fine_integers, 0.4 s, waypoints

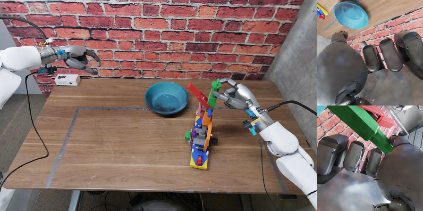R 572 -192 380, 21 97 7, -98 21 2, 23, tips -19 -140 246, -17 -172 247, -3 -137 150, 18 -140 143, 34 -151 127. L 684 281 380, 2 -55 -84, 100 5 -1, 37, tips -47 143 238, -46 187 238, -19 146 142, 0 150 131, 19 159 122. Camera 41 8 890, 66 1 -75, 2 -100 0
57186,-19161,38040,-9951,12534,10932,2328,-1858,-13960,24603,-1655,-17209,24693,-334,-13707,15012,1823,-14026,14280,3426,-15143,12662,68392,28054,38021,18384,19353,-5573,3708,-4745,14251,23840,-4624,18736,23790,-1908,14577,14193,0,15006,13135,1892,15883,12211

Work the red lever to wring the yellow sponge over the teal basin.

57291,-19171,37306,-9952,12514,10923,0,-1869,-13942,24611,-1639,-17164,24676,-340,-13717,15000,1823,-14026,14279,3425,-15145,12661,68388,28043,38020,18390,19364,-5571,4031,-4747,14255,23839,-4617,18717,23786,-1908,14577,14193,-2,15009,13130,1892,15884,12211
